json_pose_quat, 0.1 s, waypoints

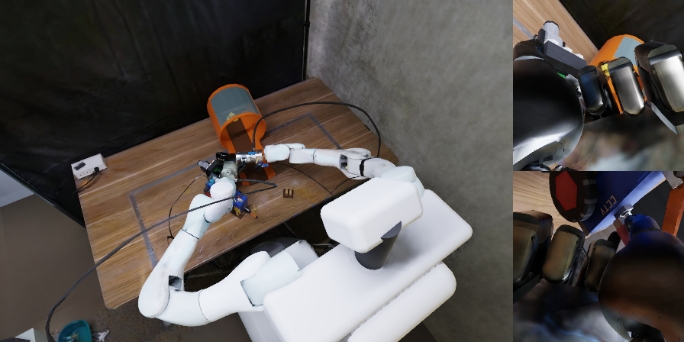R 547 116 141, -36 90 -24, -93 -37 -1, 13, tips 38 -145 240, 39 -166 239, 32 -137 143, 51 -142 133, 63 -143 118. L 548 141 257, 84 39 -38, 41 -91 -1, 52, tips -47 136 237, -47 199 237, -17 148 143, 1 156 132, 19 160 122. Camera -127 333 1249, 48 -28 -83, -50 -86 0
{"right": {"position": [0.547, 0.116, 0.141], "rotation": [0.349, -0.653, 0.441, 0.508], "gripper": 0.013, "thumb": [0.038, -0.145, 0.240], "index": [0.039, -0.166, 0.239], "middle": [0.032, -0.137, 0.143], "ring": [0.051, -0.142, 0.133], "little": [0.063, -0.143, 0.118]}, "left": {"position": [0.548, 0.141, 0.257], "rotation": [0.124, -0.813, -0.173, -0.541], "gripper": 0.052, "thumb": [-0.047, 0.136, 0.237], "index": [-0.047, 0.199, 0.237], "middle": [-0.017, 0.148, 0.143], "ring": [0.001, 0.156, 0.132], "little": [0.019, 0.160, 0.122]}}

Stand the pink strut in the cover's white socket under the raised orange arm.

{"right": {"position": [0.543, 0.128, 0.141], "rotation": [0.335, -0.659, 0.447, 0.504], "gripper": 0.000}, "left": {"position": [0.548, 0.141, 0.258], "rotation": [0.125, -0.813, -0.173, -0.542], "gripper": 0.007}}
